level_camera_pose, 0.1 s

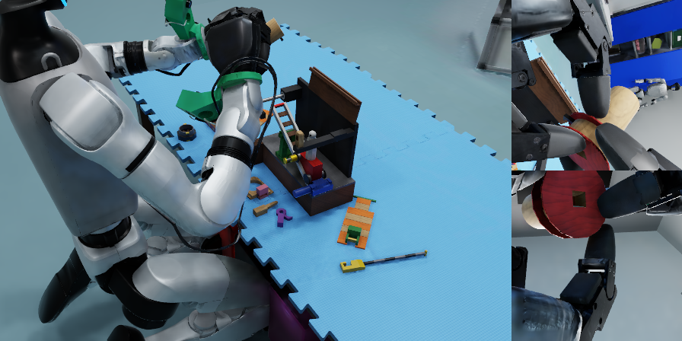R -17 367 812, 41 28 87, -51 -72 47, 53, tips 3 54 128, 0 116 121, -42 46 51. L -18 364 834, 34 -12 -93, -79 51 -36, 17, tips -4 -77 126, -5 -101 122, -46 -48 60. Camera 655, 0 62 79, 100 0 0
R496592453541528587449428547053t500500500i500500500m500500500 L496591458534488407421551464017t500500500i500500500m500500500

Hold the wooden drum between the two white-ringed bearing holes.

R495591452541528587449428547060 L496591459534488407421551464000
